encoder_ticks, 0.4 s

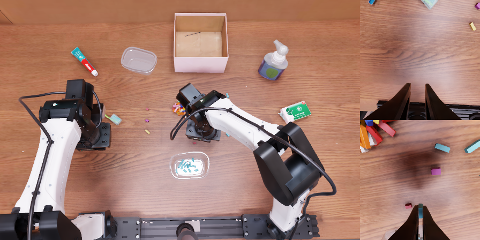R joints 37 112 74 -52 -1 48, 278 -42 42, -1 0 -100, -19 -98 0, 4. L joints 3 82 63 -72 0 0, 230 260 140, -1 -1 -100, 4 -100 1, 19. Camera 24 31 909, 34 0 -94, -2 -100 0
2469,3320,2890,1451,2041,2589,4,2080,2980,2765,1231,2049,2046,19

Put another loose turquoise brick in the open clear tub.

2472,3282,2892,1446,2043,2591,2,2080,2980,2765,1231,2049,2046,20
